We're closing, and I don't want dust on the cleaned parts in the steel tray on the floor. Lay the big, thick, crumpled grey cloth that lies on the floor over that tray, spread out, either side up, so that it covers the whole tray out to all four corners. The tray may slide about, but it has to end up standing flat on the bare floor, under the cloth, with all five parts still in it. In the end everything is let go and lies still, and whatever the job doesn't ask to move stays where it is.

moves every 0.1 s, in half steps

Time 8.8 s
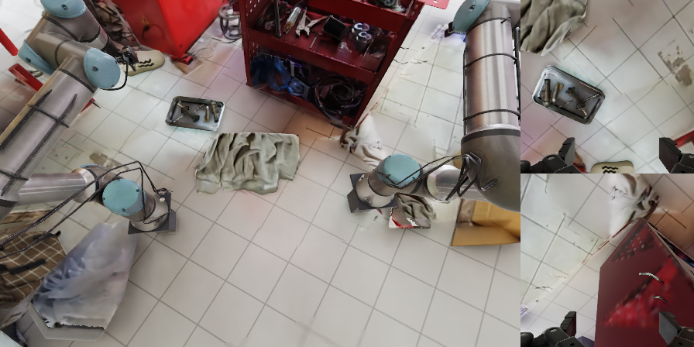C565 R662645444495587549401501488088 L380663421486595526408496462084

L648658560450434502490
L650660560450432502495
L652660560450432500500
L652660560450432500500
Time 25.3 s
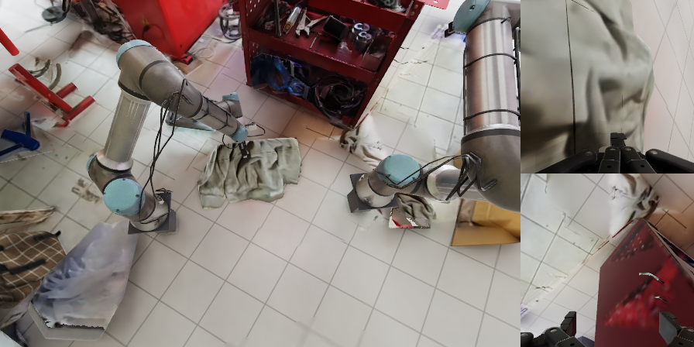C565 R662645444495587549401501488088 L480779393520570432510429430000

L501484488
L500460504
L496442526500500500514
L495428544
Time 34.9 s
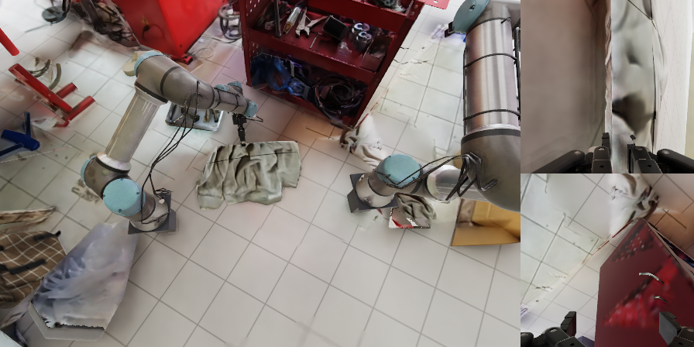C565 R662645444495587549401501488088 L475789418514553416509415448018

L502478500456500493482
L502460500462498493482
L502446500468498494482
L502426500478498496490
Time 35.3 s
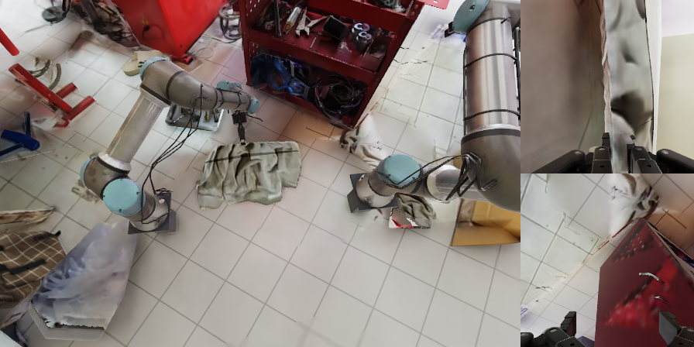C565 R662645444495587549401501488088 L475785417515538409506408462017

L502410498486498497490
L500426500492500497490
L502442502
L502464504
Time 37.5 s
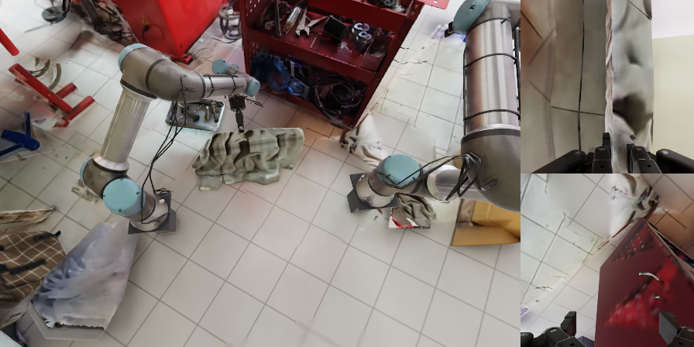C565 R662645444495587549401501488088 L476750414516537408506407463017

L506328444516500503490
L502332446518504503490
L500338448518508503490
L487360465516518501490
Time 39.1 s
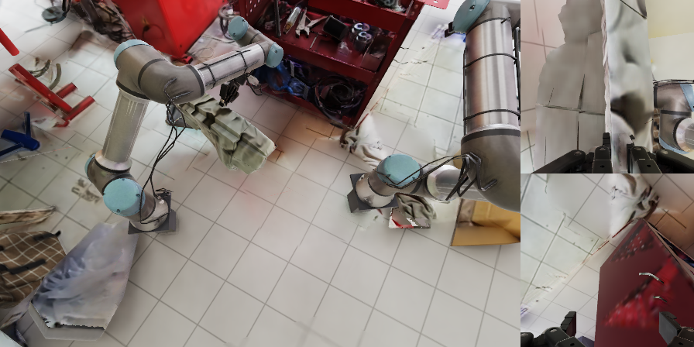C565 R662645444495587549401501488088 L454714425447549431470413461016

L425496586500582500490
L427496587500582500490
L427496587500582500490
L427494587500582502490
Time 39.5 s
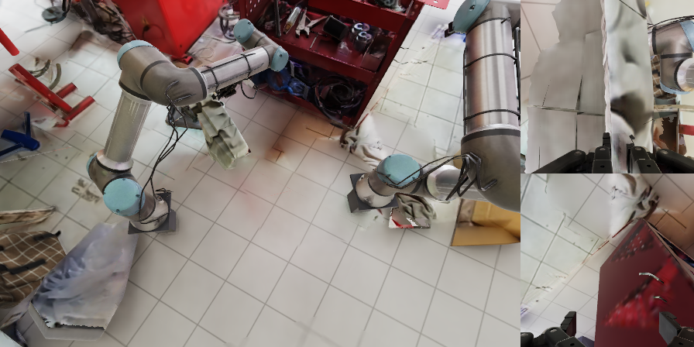C565 R662645444495587549401501488088 L446714434429549450460413471016

L429492589500580502490
L429494589500580502490
L431494591500580502490
L431496591500582502490
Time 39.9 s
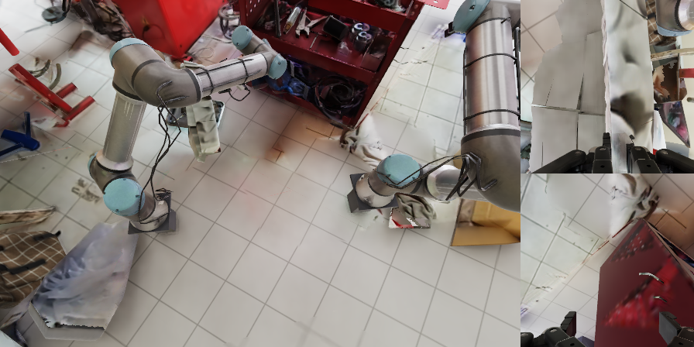C565 R662645444495587549401501488088 L437713446415549480452413488016

L431496593500582502490
L433498593500582502490
L433498593500582502490
L434498595500582502490
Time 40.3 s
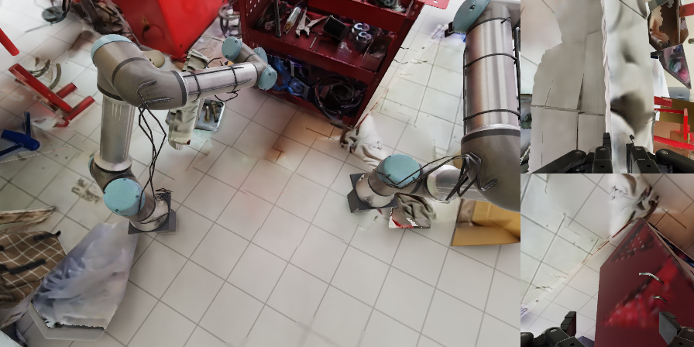C565 R662645444495587549401501488088 L429713456413549506451413503016

L434498595500582502490
L437496593500580502490
L435496591502578502490
L437496587502574502490
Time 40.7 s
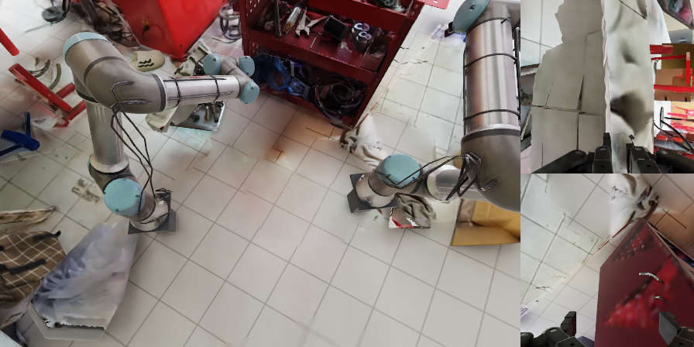C565 R662645444495587549401501488088 L421714470422550538455413522016

L439496582502572502490
L444494576502566504490
L446494572502562504490
L448494570504560504490
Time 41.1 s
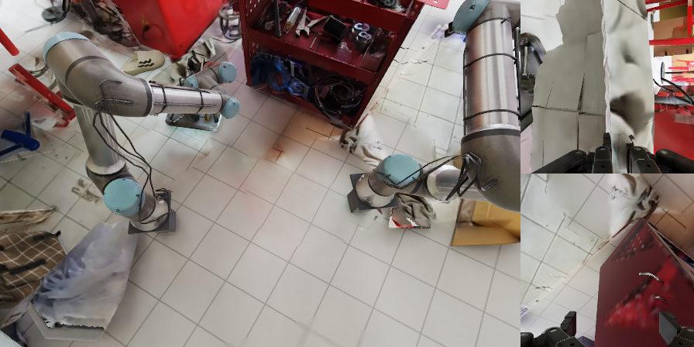C565 R662645444495587549401501488088 L416714479434550556462414532015

L448494570504558502490
L446498574504562502490
L444502578502566502490
L441502586502572502490
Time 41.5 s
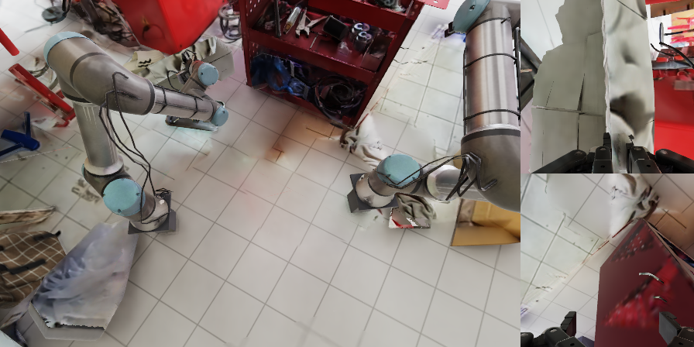C565 R662645444495587549401501488088 L410714488450550571470413540015

L441502592504578504490
L443502590504576504490
L445500584504572504490
L457500569504560502490
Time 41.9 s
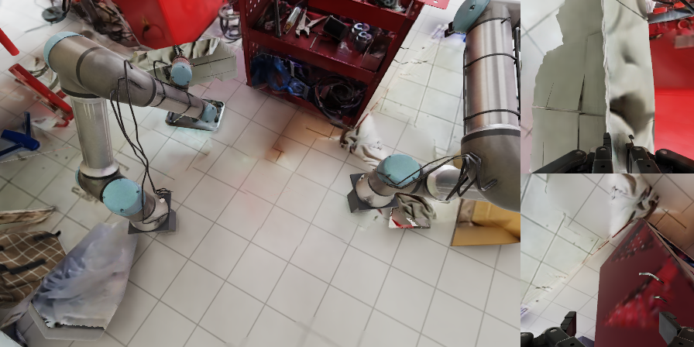C565 R662645444495587549401501488088 L404715498474550583484414548015

L465498557504548502490
L477498538504532502490
L484498523502520502490
L491500511502510500490
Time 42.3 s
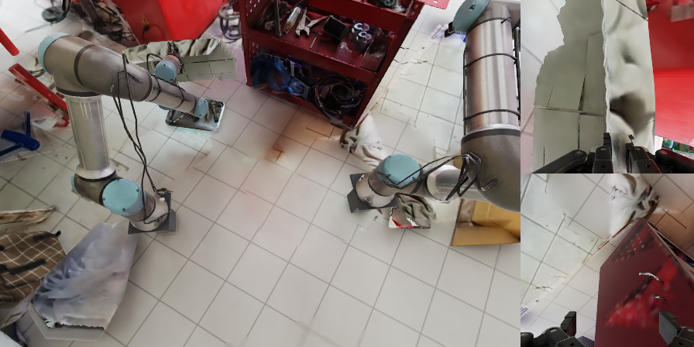C565 R662645444495587549401501488088 L400715505490549587494413548015

L496500506
hold
hold
hold
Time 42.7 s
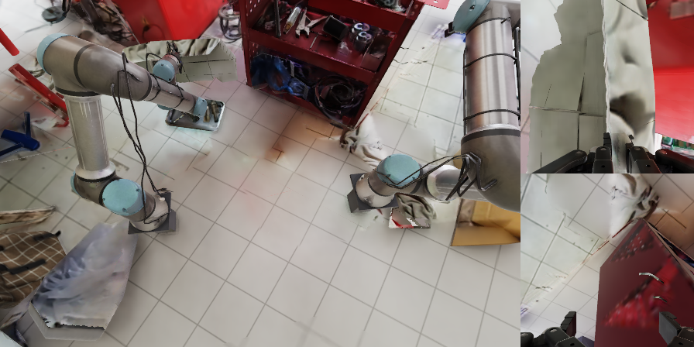C565 R662645444495587549401501488088 L399715505492548587495413548015

hold
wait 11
L500516498
L500534494
L501564486
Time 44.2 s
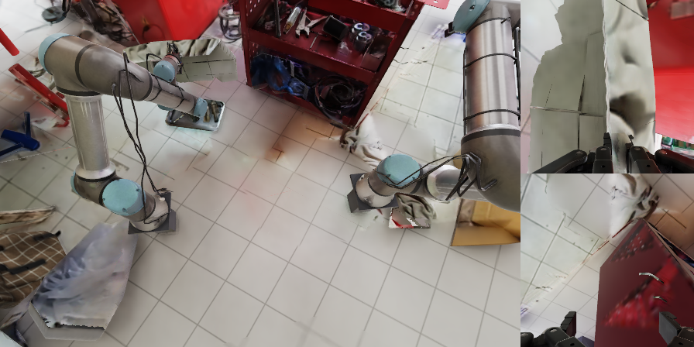C565 R662645444495587549401501488088 L399716505492548587495412548015

L502590478500502500490
L502598454
L503596430
L504586400
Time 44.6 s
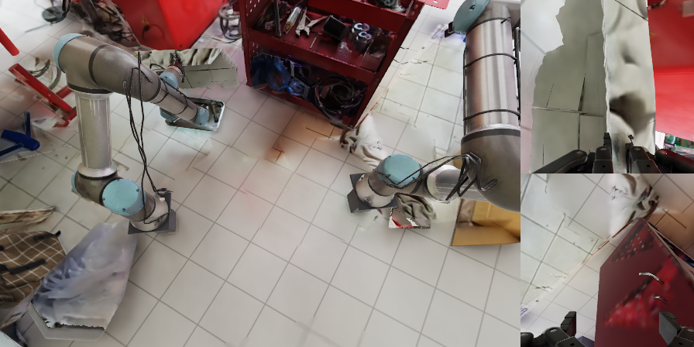C565 R662645444495587549401501488088 L400726502492548587495412548015

L506574376
L505568360
L506564350
L506566348
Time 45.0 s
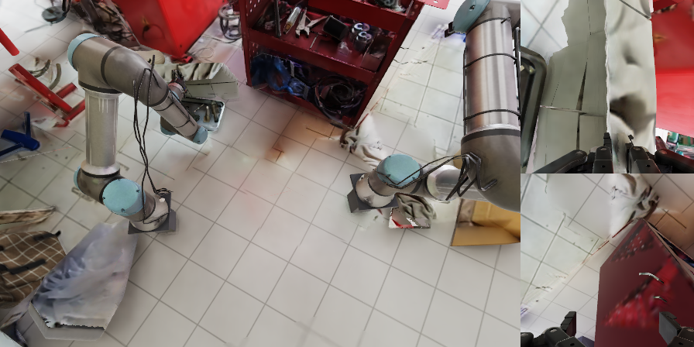C565 R662645444495587549401501488088 L401736485492548587495412548014

L504568346
L504576350
L503582356
L503592362
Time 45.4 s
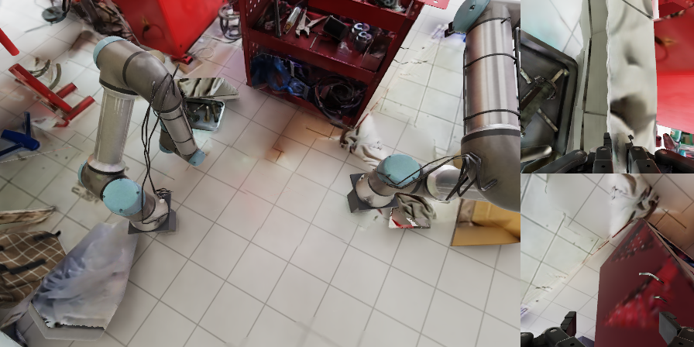C565 R662645444495587549401501488088 L402745467492548587495412548014

L504600368502500502490
L503604380
L503606390504500502490
L501608404506500500490
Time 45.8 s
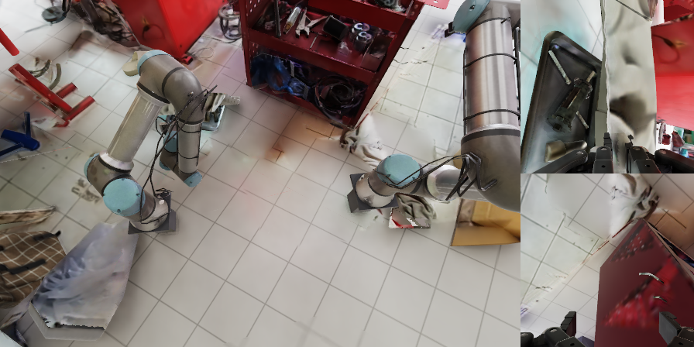C565 R662645444495587549401501488088 L403758452492547588495412547014

L501608414506500500490
L499600430506500500490
L498590444
L497578458506500500490
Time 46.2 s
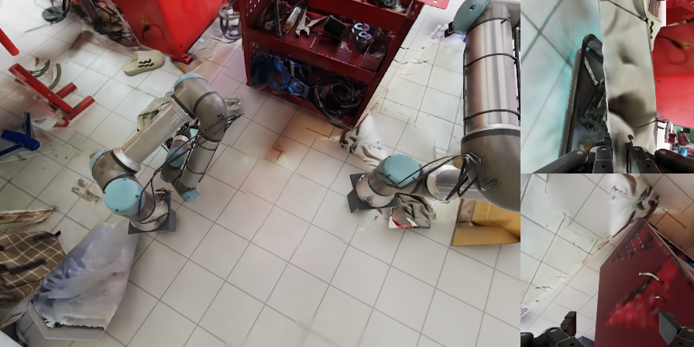C565 R662645444495587549401501488088 L403770443492545589495411545014

L499568466
L498550478
L497532486
L499518492
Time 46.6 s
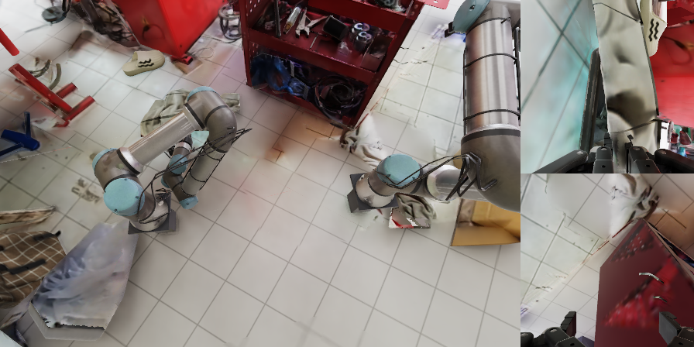C565 R662645444495587549401501488088 L403776440492544590496410544014

L498510496
L498506498
hold
hold
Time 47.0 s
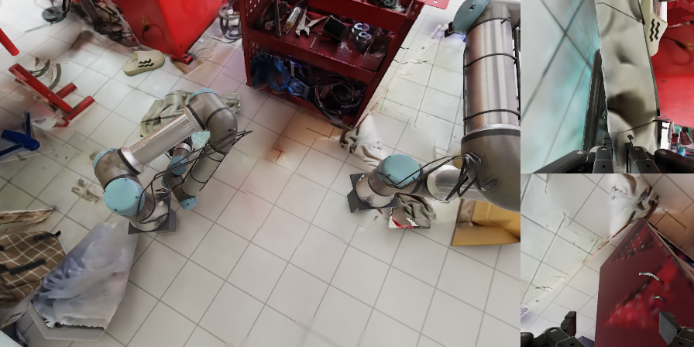C565 R662645444495587549401501488088 L403777440492544590496410543014

hold
hold
hold
hold
L500498498500500500540
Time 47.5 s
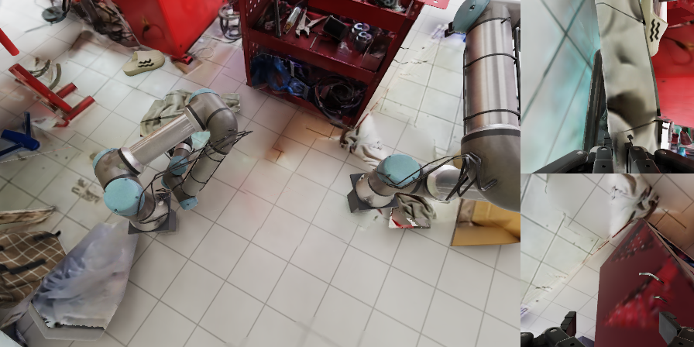C565 R662645444495587549401501488088 L403777440492544590496410543013

L500498498500500500540
L500496496500500500540
L500496494500500500540
L500496494500494504529
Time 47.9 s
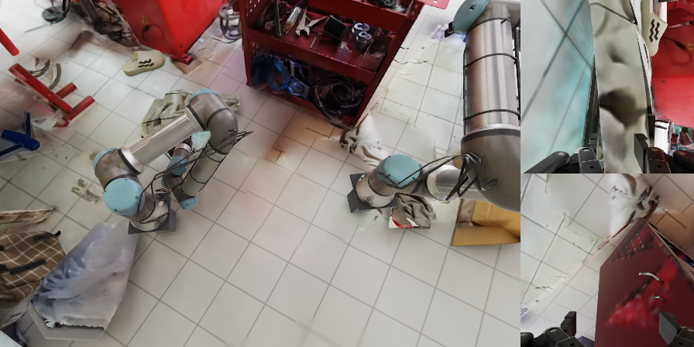C565 R662645444495587549401501488088 L403777439492543590495410543047

L500498494500488506513
L503498492499474514500
L505494490499464518500
L507490487498454522500
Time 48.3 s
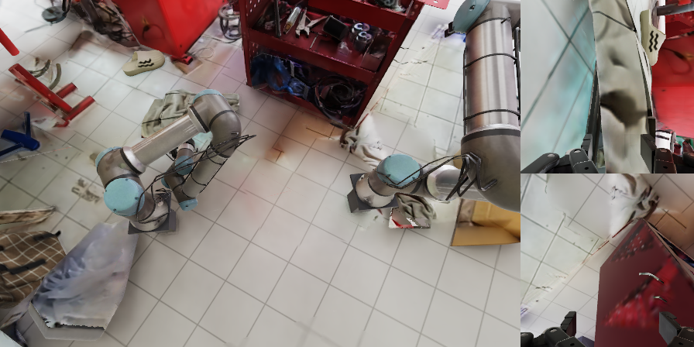C565 R662645444495587549401501488088 L403777439484544588495410544054

L508486481498448526500
L517476465500454524500
L524468450500462520500
L529450436501470516500
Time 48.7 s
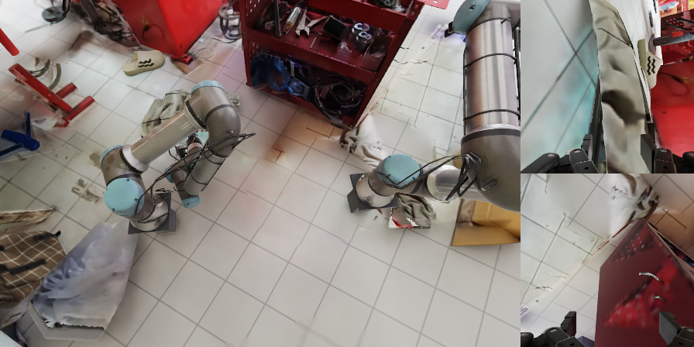C565 R662645444495587549401501488088 L405776436463543582495411544054

L534434426501476514500
L530404430501484510500
L525376438501488508500
L516376451502492504500
